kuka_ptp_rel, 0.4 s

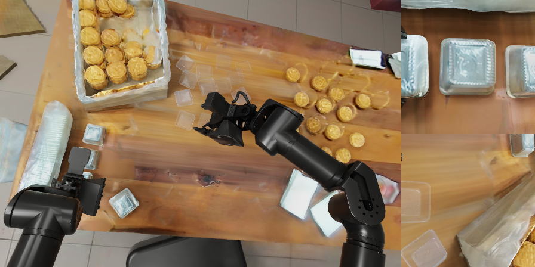R joints 94 -139 -78 -68 -73 33 27, 639 -199 105, 40 48 -78, 77 -64 0, 78. L joints -99 27 -127 -66 109 54 5, 579 240 43, 26 2 -97, -52 -84 -16, 57. Camera 481 37 948, 12 -25 -96, -37 -91 19

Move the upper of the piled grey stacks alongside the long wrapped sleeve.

R: GRIP(78.7)
L: PTP_REL {A1 1.90, A2 -0.65, A3 -0.32, A4 1.35, A5 -0.63, A6 -1.42, A7 -0.34}
L: GRIP(56.4)
